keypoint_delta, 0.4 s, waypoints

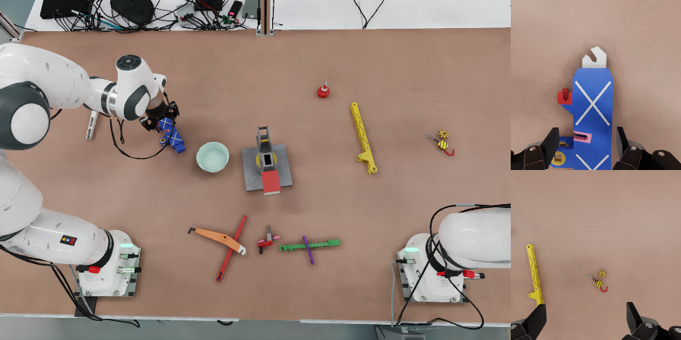R 659 556 648, 2 100 3, 100 -2 2, 89. L -370 1013 600, 0 100 1, 85 0 53, 66. Camera 1060, -2 93 38, 100 3 0

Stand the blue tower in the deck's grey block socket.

L500525509505500500496500497
